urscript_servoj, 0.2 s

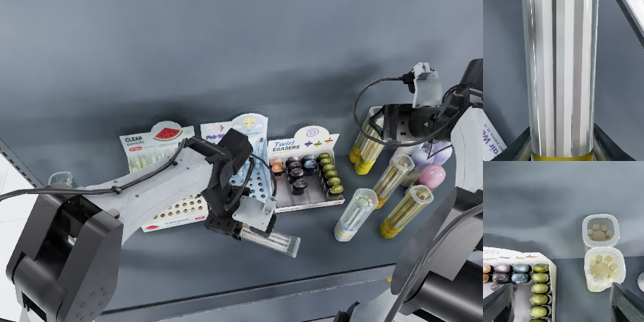R joints -39 92 80 -43 -34 -24, 373 -412 223, 73 13 -68, 1 -98 -17, 66. L joints -43 117 88 -57 19 78, 258 -83 64, -17 -29 -94, -85 52 -1, 35. Camera -25 -35 708, 58 -10 -81, -17 -99 0
servoj([-0.6745, 1.5982, 1.3905, -0.7424, -0.5859, -0.4236]) # right
rq_move(82) # right
servoj([-0.7429, 2.0429, 1.5420, -0.9929, 0.3368, 1.3649]) # left
rq_move(164) # left

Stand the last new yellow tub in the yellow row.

servoj([-0.7070, 1.4629, 1.3895, -1.0824, -0.8081, -0.2666]) # right
servoj([-0.6807, 1.9467, 1.5400, -0.7710, 0.5944, 1.0230]) # left
rq_move(255) # left
